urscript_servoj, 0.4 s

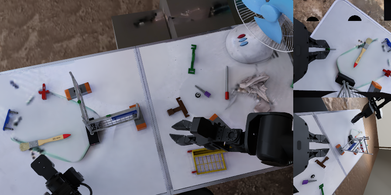R joints 6 -74 30 -136 -49 32 -2, 340 -149 102, 42 52 -74, 81 -59 5, 22. L joints -22 66 -61 -128 124 0 76, 305 228 29, 12 7 -99, 44 -90 0, 12. Camera 150 21 1112, 32 -11 -94, -33 -94 0
servoj([0.1011, -1.2855, 0.5318, -2.3705, -0.8573, 0.5633, -0.0301]) # right
rq_move(203) # right
servoj([-0.3850, 1.1467, -1.0699, -2.2266, 2.1656, -0.0067, 1.3181]) # left
rq_move(227) # left

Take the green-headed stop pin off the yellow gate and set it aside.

rq_move(201) # right
servoj([-0.3900, 1.1337, -1.0744, -2.1918, 2.1767, 0.0141, 1.3021]) # left
rq_move(255) # left
